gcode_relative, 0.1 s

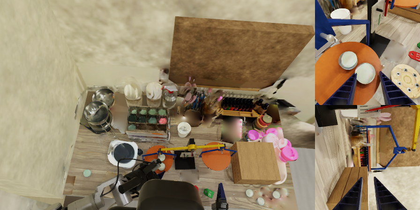R 254 -302 128, 100 2 0, 0 0 100, 24. L 321 -14 108, 53 -63 -57, -77 -64 0, 45. Camera 31 14 1301, 48 1 -88, 7 -100 2

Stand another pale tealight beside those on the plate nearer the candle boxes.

T1 G91 G1 X0.0 Y0.0 Z0.0 A0.0 B0.0 C0.0 S24.8
T2 G91 G1 X-7.3 Y8.3 Z4.7 A0.0 B0.0 C0.0 S46.1
